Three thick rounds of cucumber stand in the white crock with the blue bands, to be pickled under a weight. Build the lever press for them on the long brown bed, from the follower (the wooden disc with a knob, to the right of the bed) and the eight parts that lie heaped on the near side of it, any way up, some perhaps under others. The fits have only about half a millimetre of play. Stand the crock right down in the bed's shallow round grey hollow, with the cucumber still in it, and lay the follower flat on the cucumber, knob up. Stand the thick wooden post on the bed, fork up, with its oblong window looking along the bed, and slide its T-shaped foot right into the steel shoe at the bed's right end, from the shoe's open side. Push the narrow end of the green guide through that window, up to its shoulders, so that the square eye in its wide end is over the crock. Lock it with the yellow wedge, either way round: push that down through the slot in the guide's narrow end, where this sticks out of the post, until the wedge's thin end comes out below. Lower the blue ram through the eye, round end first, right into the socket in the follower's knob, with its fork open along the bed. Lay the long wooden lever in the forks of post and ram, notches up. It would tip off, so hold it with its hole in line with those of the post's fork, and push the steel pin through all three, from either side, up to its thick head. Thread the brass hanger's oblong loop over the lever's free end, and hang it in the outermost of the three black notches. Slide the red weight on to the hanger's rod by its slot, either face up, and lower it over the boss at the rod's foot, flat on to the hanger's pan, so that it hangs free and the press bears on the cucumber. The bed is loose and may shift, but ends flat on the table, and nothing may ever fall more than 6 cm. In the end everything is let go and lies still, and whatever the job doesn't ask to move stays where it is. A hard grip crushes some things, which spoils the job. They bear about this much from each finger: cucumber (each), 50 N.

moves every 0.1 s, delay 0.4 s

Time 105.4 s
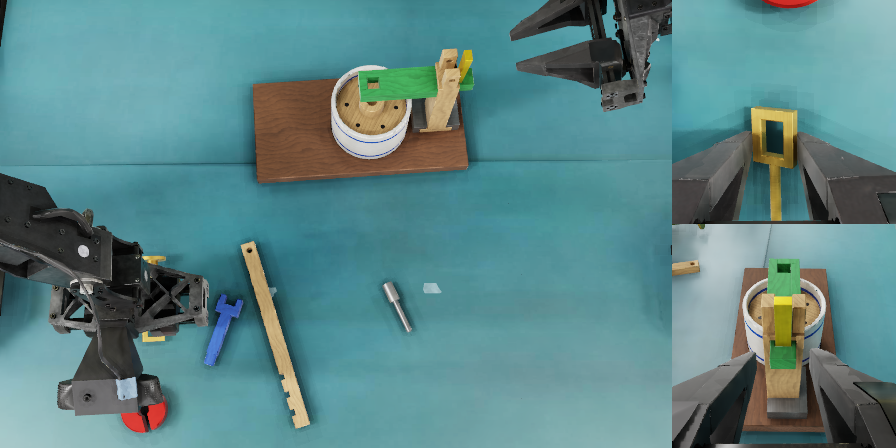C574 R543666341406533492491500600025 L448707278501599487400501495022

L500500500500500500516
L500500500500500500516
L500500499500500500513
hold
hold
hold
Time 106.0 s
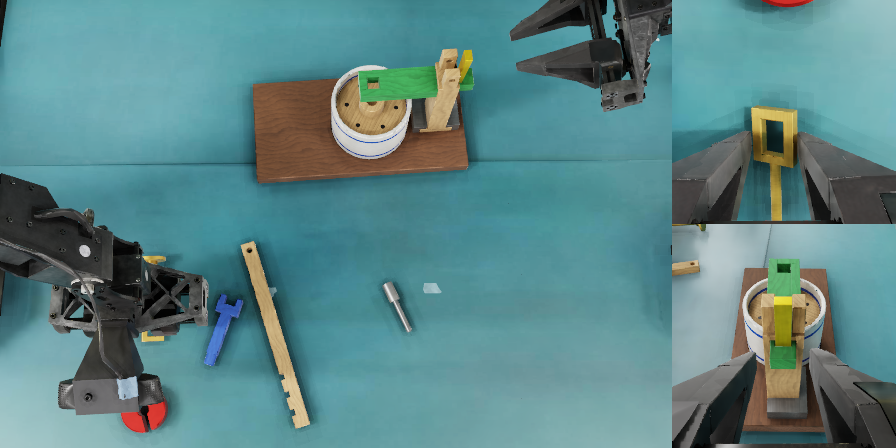C574 R543666341406533492491500600025 L448708278501599487400500495024

hold
L505487502500500498500
L510474504500501496500
L511466505500496497496
L511465507500490498500
L511476506499478503500
L512486506498469506500
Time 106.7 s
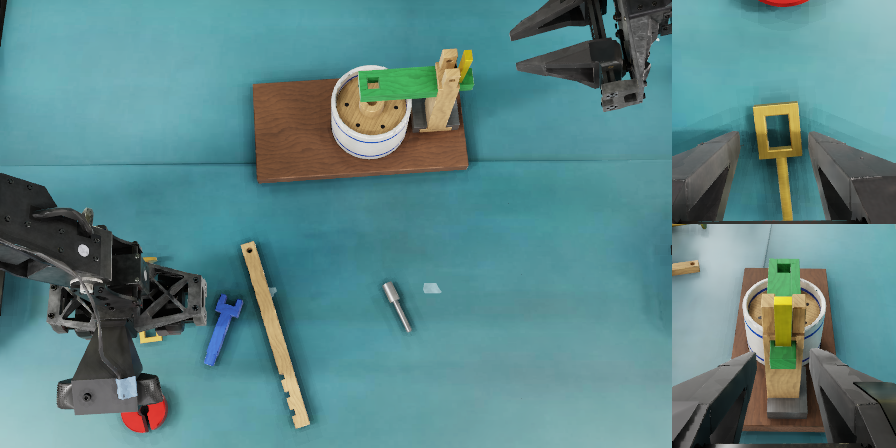C574 R543666341406533492491500600025 L448706278500599487400500495036

L515491506497463507500
L516493506497461508500
L518493507498460508500
L518493507498460508500
L518493507498460508500
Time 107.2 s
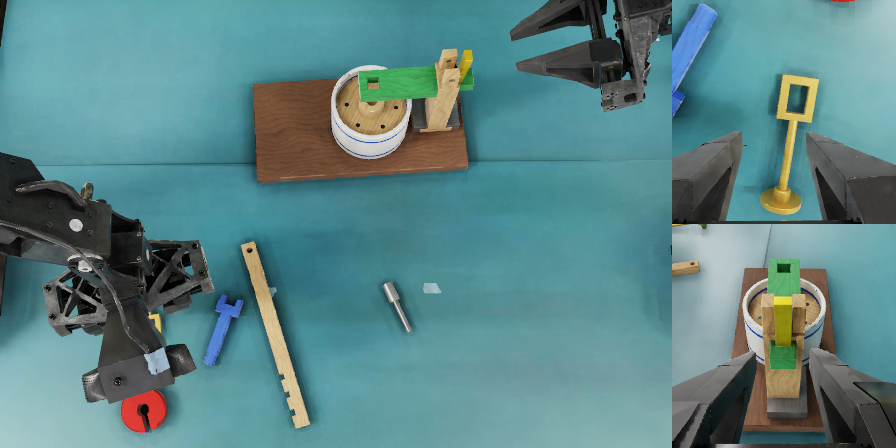C574 R543666341406533492491500600025 L450697280500599486405496470033

L518492507498460508500
L518493507499460509500
L518493508499461509500
L518493508499461509500
L518492508499461509500
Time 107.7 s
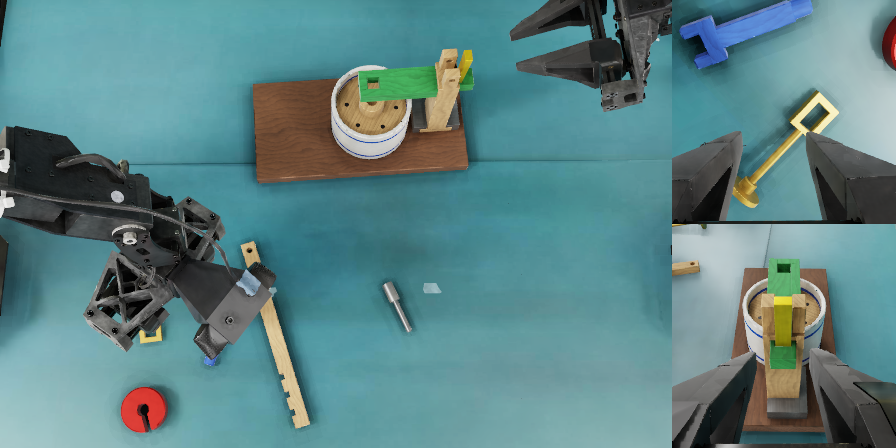C574 R543666341406533492491500600025 L456695283495598480450480416033

L518491508499461510500
L518492508500461510500
L519492508500461511500
L518492509500462511500
L517492509500462512500
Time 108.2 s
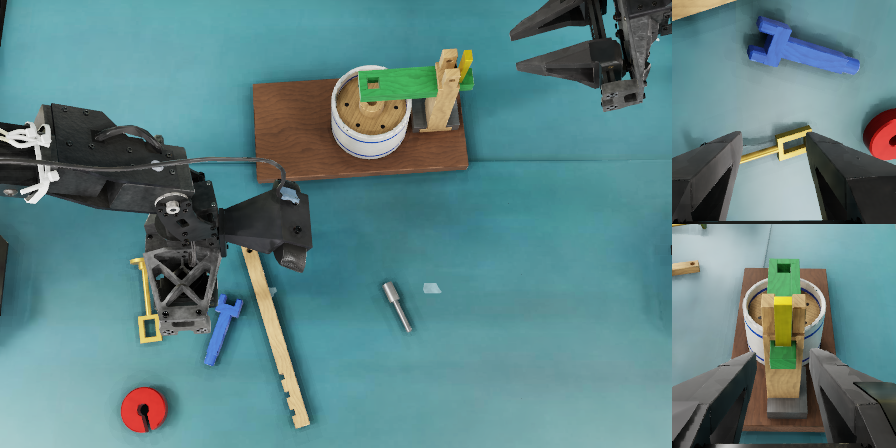C574 R543666341406533492491500600025 L461694285492596474515476404033

L516493508500462513500
L514495507500464513500
L513497506501467512500
L510502503501477508500
L507507499501486504500
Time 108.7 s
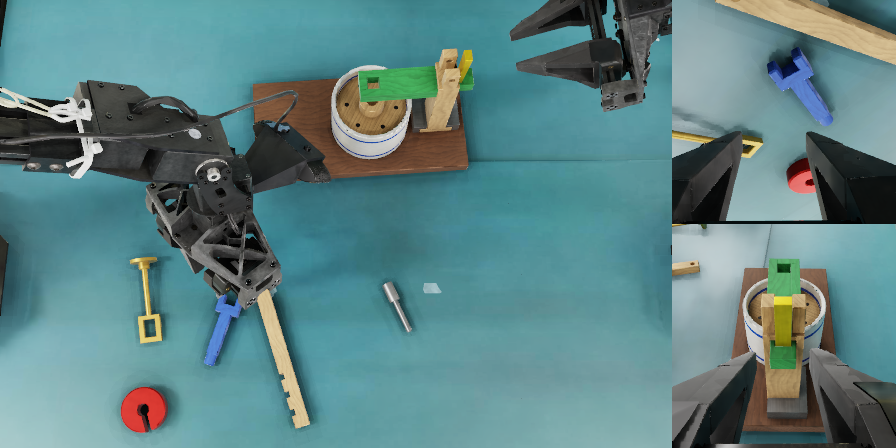C574 R543666341406533492491500600025 L467692288489594468574486434033

L505506498501494500500
L504505498
L502502498
hold
hold
